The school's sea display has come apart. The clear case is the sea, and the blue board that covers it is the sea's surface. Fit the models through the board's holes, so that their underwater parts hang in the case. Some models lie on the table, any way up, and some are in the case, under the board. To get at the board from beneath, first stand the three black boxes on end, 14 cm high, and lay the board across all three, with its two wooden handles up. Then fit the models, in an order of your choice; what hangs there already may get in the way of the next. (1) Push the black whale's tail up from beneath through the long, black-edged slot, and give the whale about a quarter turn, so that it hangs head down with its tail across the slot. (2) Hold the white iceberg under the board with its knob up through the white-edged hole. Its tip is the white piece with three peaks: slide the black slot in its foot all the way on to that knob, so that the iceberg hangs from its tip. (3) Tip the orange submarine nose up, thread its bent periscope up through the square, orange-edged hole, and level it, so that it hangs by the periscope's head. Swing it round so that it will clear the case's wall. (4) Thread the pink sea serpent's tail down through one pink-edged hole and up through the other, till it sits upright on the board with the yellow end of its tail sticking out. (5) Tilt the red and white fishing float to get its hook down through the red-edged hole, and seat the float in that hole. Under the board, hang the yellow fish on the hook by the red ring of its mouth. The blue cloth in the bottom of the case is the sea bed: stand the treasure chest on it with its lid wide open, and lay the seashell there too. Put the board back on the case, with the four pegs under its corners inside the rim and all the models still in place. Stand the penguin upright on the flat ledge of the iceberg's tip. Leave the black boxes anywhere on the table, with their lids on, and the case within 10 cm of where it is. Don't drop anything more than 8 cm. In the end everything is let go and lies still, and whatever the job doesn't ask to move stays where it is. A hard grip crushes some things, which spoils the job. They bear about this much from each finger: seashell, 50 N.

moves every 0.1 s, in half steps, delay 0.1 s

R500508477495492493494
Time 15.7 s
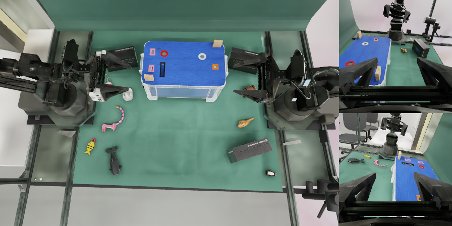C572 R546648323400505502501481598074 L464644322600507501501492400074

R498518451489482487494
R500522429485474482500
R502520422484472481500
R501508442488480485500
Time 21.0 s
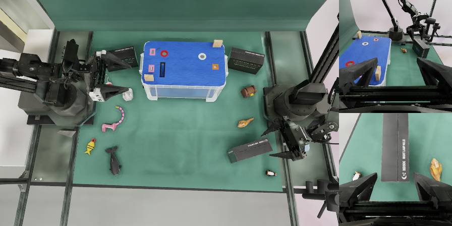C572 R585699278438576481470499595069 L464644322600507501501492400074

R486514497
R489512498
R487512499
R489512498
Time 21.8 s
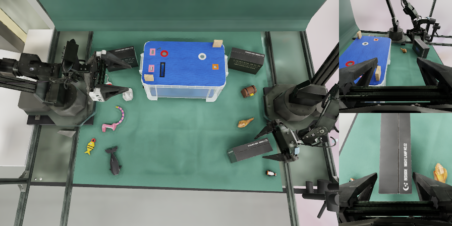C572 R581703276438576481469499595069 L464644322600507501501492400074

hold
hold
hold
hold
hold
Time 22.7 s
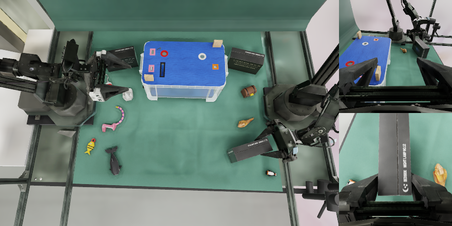C572 R581703277438576481470499595050 L464644322600507501501492400074

R500498500500500500460
R502500499500500500460
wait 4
R497474499
R495452498
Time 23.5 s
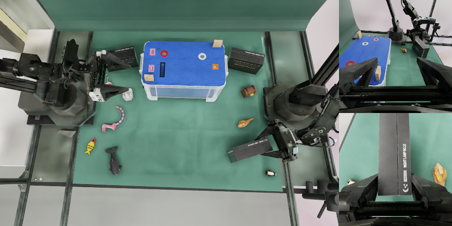C572 R581702278439577482469497595051 L464644322600507501501492400074

R489440489507490506490
R484438481513480510490
R481448477518474512490
R476454477518472512490
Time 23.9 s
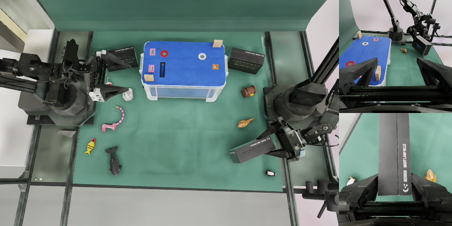C572 R580695277438576483459487590051 L464644322600507501501492400074

R475462475520472514490
R475464473520472514490
R475468473521472515490
R473468474521470515490
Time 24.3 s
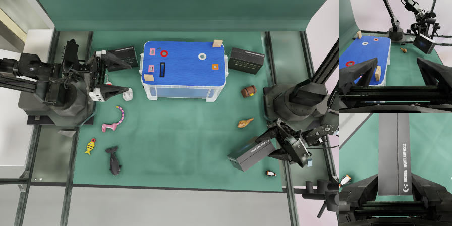C572 R576690274436574483444470577051 L464644322600507501501492400074

R471470475523470515490
R471470475523472515490
R470470473523472515490
R470470473523472515490
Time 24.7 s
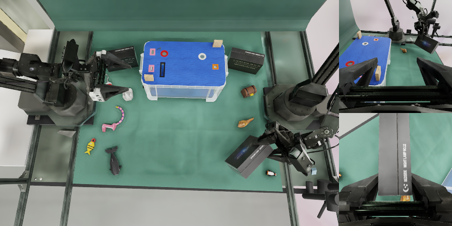C572 R573687272433573483434452558051 L464644322600507501501492400074

R470470473523472515490
R471470475523472515490
R469470476523472515490
R469470476523472515490
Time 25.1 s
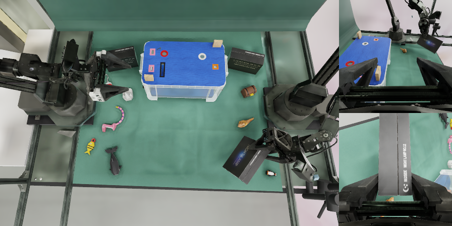C572 R568684269431570484429437531051 L464644322600507501501492400074

R468468474523472515490
R468470474523472515490
R469470476523474515490
R469468476524474517490
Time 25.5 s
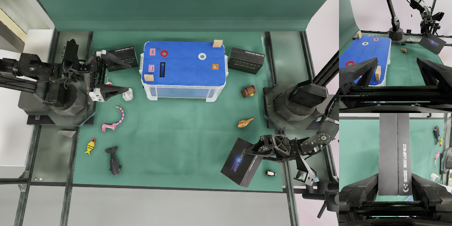C572 R564682267429569484430429509051 L464644322600507501501492400074

R469470476525474514490
R467470476525474514490
R466470479525476514490
R466470479525476514490
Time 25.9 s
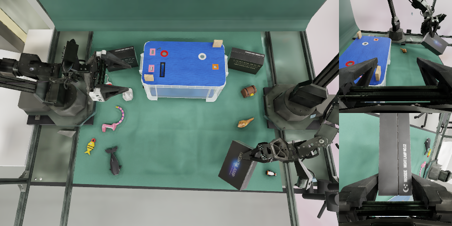C572 R560679265427567485436425482051 L464644322600507501501492400074

R465470477525476516490
R465470477525476514490
R465472477527474513490
R463470478527476513490
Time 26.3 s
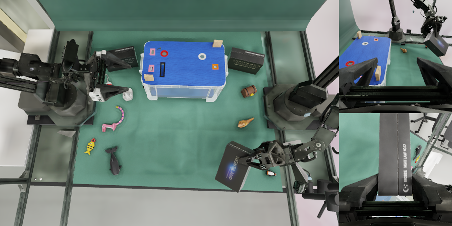C572 R555677263425564486446428457051 L464644322600507501501492400074

R463472478527476513490
R462472478527476513490
R462472478527476513490
R462472478527478513490
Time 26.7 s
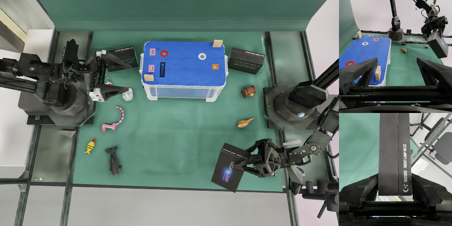C572 R550675261423563487459436435051 L464644322600507501501492400074

R460474479528478513490
R458476480528478513490
R455478479530478512490
R453478479530478510490
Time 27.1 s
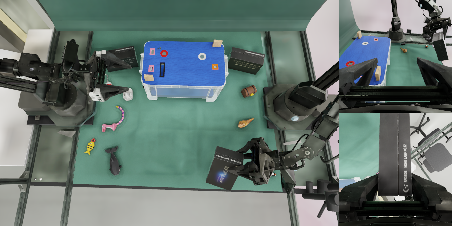C572 R544674259422561490473451417051 L464644322600507501501492400074

R453482478530478510490
R450484481530480510490
R443494479531480507490
R436500478533480507490
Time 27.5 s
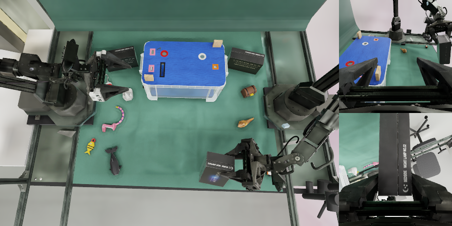C572 R536676256421561492487471405051 L464644322600507501501492400074

R431512477529484502490
R436514480522488502490
R443512481515490501490
R456504485511492502490
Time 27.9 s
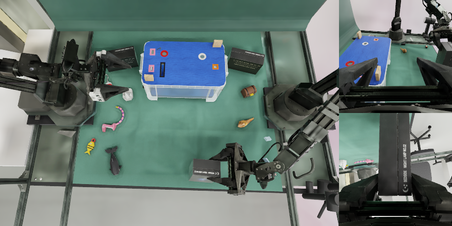C572 R526682253423564497496491401051 L464644322600507501501492400074

R463498487507494502490
R466496490505496502490
R470494490503496503490
R473490491501496504490
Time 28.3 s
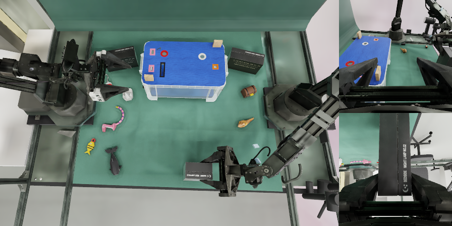C572 R522686253424565499498497400051 L464644322600507501501492400074

R476486492501496504490
R476486492501496504490
R476486492501498504490
R477486492501498504490
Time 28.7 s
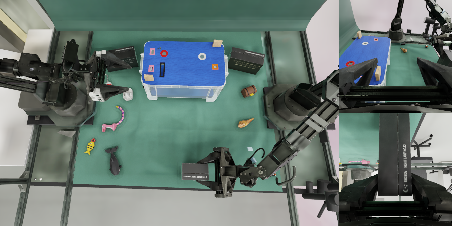C572 R520688252424565500500501400051 L464644322600507501501492400074

R482482492
R485480495
R488476496495498504490
R488474496495498504490
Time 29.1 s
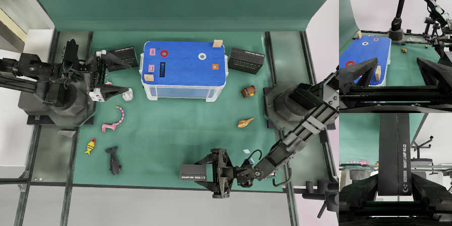C572 R519689252425566501501502400051 L464644322600507501501492400074

R489474494495498504490
R490474495496500506490
R493476494495500504490
R495482498
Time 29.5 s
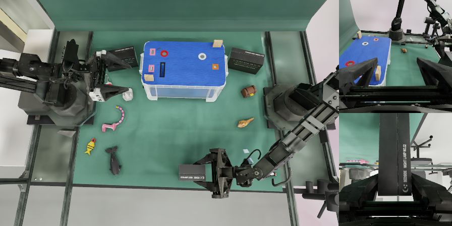C572 R518688252424565500501501400051 L464644322600507501501492400074

R497484497
R497488499
R500490500
R500494500
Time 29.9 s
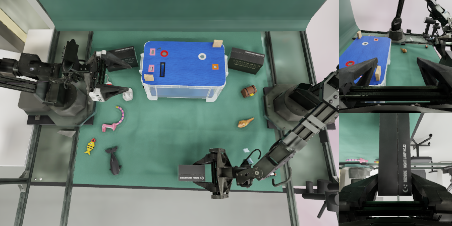C572 R518686251424565499501500400051 L464644322600507501501492400074

hold
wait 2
R500508500
R500514500
R500520500
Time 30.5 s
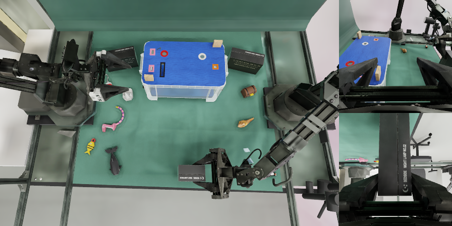C572 R517686251423564499501499400051 L464644322600507501501492400074

R501528502
R503534503
R504542505505500496490
R507544506505500496490
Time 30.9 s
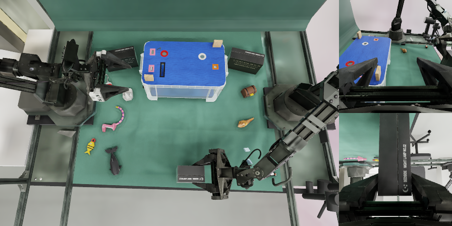C572 R517686250422563498501498400051 L464644322600507501501492400074

R507540506505500496490
R507534506507500495490
R507530506507500495490
R507530506505500496490
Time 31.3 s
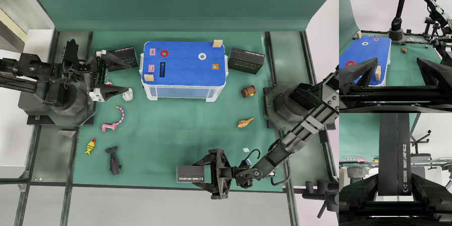C572 R517687251422562498501498400051 L464644322600507501501492400074

R507530506505500496490
R506524504
R503512501
R503506501
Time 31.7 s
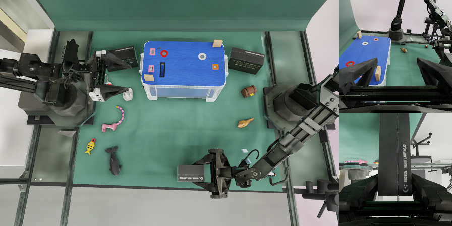C572 R517690251423564499501500400051 L464644322600507501501492400074

R503504501
hold
hold
hold
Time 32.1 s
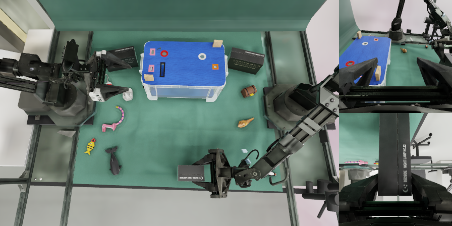C572 R517691251423564499501500400051 L464644322600507501501492400074

hold
R500502500501500497525
R500502500502500499525
R500502500500500500520
hold
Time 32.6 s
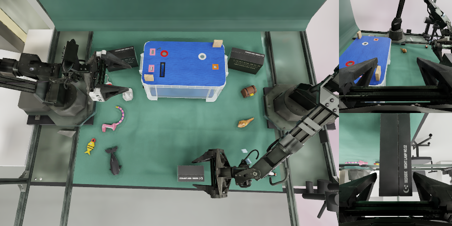C572 R517691252423564499501500400074 L464644322600507501501492400074

hold
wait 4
R517486500
R536472499
R552450497
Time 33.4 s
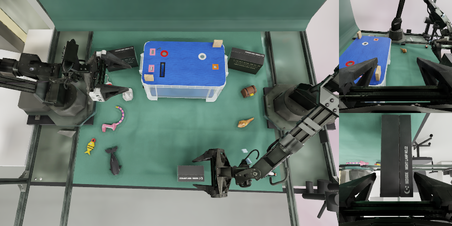C572 R519691252424565500500501400074 L464644322600507501501492400074

R562436493
R550438519494500500500
R537440541489500500500
R514450565485502501500
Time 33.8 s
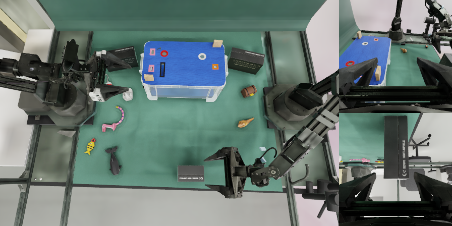C572 R529682254424565498501499400074 L464644322600507501501492400074

R502462577482504503500
R493470582482504503500
R489472582484504504500
R488472580485504506500
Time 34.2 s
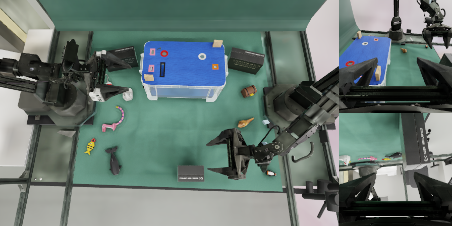C572 R528676268423564494498488401074 L464644322600507501501492400074

R486474580486504508500
R483476579490504508500
R479476579494504511500
R479476579495506510500
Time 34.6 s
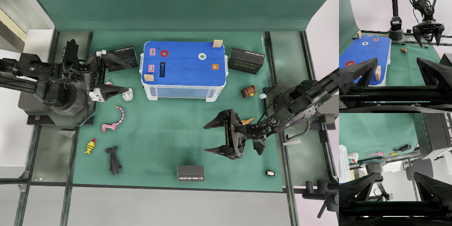C572 R525672284420559492495481402074 L464644322600507501501492400074

R487484550498504507500
R487484550498502507500
R487482556499502509500
R483480579500506511500
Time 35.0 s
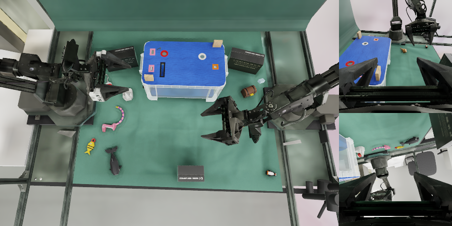C572 R523670293417556493494480402074 L464644322600507501501492400074

R487486556501504508500
R492484552503502507500
R493484559505502509500
R492480578504506511500
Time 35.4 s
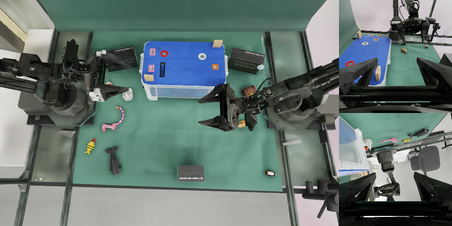C572 R521667303415552496493481402074 L464644322600507501501492400074

R494488556503504507500
R498490555504504505500
R500488560505504507500
R501484579505506509500
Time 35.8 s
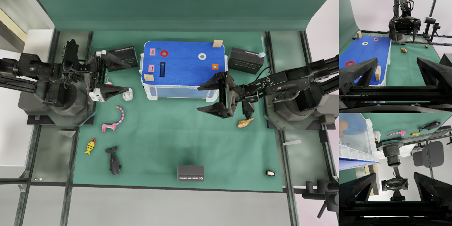C572 R520665315412548500491484402074 L464644322600507501501492400074

R500490556504504505500
R506490554506504504500
R510490558508502505500
R511488579510506505500
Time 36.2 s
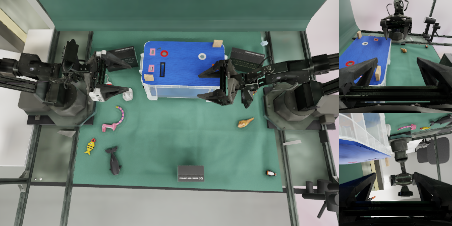C572 R521663326411545504489487402074 L464644322600507501501492400074

R507492557506504504500
R514494553507504502500
R519492559509504501500
R523492577511506502500
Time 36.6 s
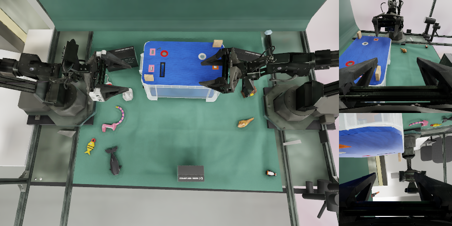C572 R523662337410543509486491401074 L464644322600507501501492400074

R516496554507504502500
R521498550507504502500
R529498553509504501500
R537498574511508500500
